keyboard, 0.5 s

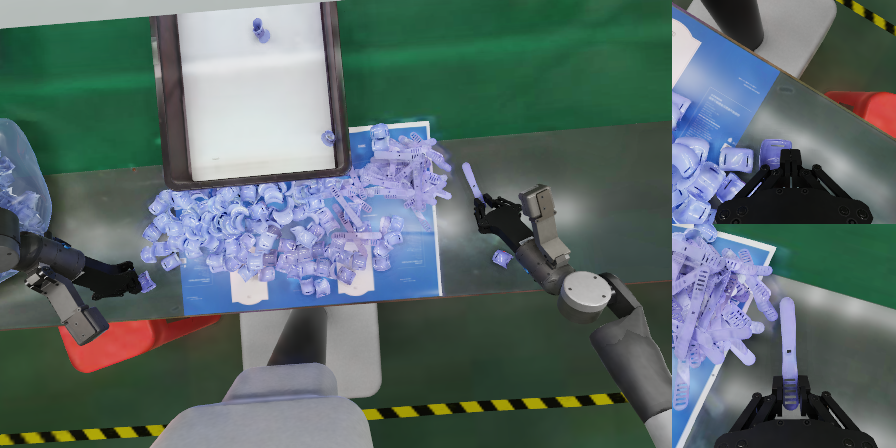R 313 723 50, -30 70 65, 91 -1 42, 14. L -391 702 -128, 29 87 -41, -82 0 -57, 1. Camera 774, 1 100 0, 100 -1 0

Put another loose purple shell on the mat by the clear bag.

R> d11 f19 w5 e16 x7 L> a76 f28 w8 q8 x1
